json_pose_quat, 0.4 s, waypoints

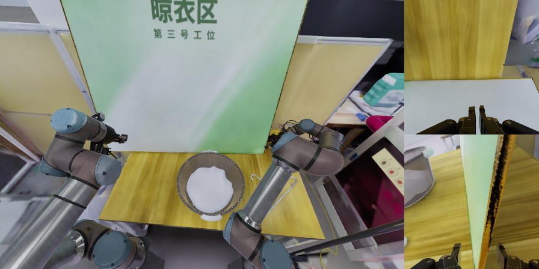R 668 -459 73, -12 78 -61, 96 -7 -27, 50. L 396 373 373, 51 0 -86, 0 100 0, 7. Camera -81 -21 942, 69 2 -72, 5 -100 2
{"right": {"position": [0.668, -0.459, 0.073], "rotation": [0.378, -0.696, -0.568, -0.224], "gripper": 0.050}, "left": {"position": [0.396, 0.373, 0.373], "rotation": [0.266, -0.002, 0.964, 0.000], "gripper": 0.007}}

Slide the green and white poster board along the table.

{"right": {"position": [0.669, -0.457, 0.075], "gripper": 0.000}, "left": {"position": [0.416, 0.378, 0.346], "rotation": [0.291, -0.001, 0.957, 0.001], "gripper": 0.000}}
